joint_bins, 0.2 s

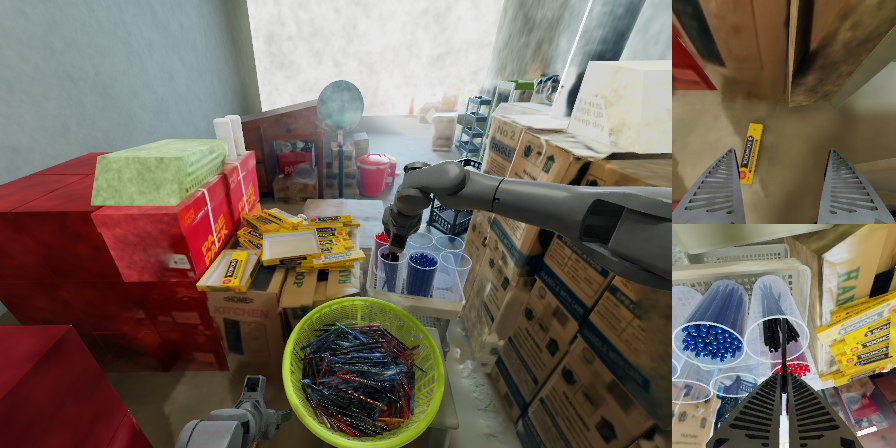R joints 28 -35 -86 -78 -51 17 59, 766 -152 191, 63 -5 -77, 26 95 14, 7. L joints 68 0 0 -102 1 54 0, 428 231 -183, 50 0 -86, 0 -100 0, 119. Base. Camera 38 26 670, 86 1 -51, 0 -100 -1

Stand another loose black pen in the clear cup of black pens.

119 133 124 135 121 120 119 6 128 128 128 128 128 128 128 252 128 128 128
